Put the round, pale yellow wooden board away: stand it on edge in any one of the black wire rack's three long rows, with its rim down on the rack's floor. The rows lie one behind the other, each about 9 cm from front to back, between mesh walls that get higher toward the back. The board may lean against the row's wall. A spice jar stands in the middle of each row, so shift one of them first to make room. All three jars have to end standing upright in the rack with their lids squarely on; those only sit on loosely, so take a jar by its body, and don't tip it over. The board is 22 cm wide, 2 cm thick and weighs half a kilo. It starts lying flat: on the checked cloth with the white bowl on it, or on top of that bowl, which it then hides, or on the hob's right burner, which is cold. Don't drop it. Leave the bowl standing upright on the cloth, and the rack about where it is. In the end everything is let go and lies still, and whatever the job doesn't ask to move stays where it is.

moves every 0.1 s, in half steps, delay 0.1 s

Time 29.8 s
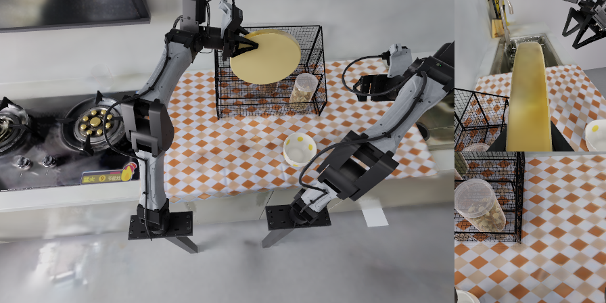C562 R603637375494572570600501507098 L519619401599513501499510400020

L503510506
L502522516494498503490
L501534525493498504490
L498566548487496505490
L497598572482494505490
L496626585475492506490
L495638589475492506490
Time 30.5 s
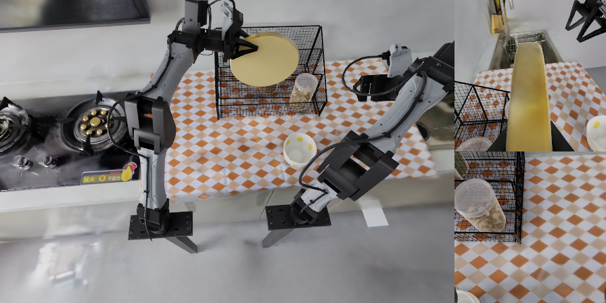C562 R603637375494572570600501507098 L520629407599516501500504400020

L495626578477494506490
L498606565482496505490
L498572545487498502490
L498550531490498502490
L496530518492500500490
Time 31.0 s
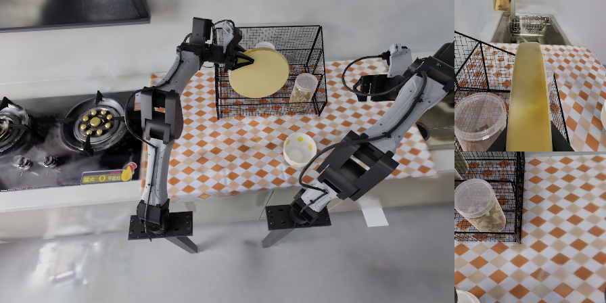C562 R603637375494572570600501507098 L519649417598520502503492400020

L497518514
L496516513494500500490
L496518510493500499490
L496522510492500500490
L496524510492500500490
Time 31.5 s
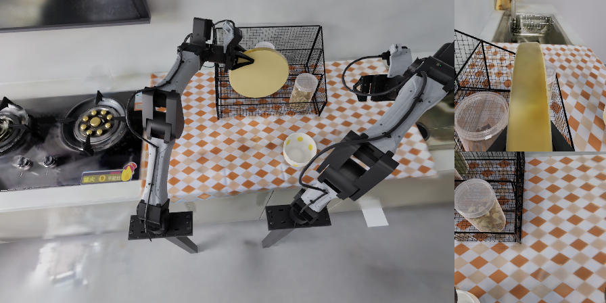C562 R603637375494572570600501507098 L520648418598519502503493400020

L496520510493500499490
L496514504493500499490
hold
L501496496
L503496494
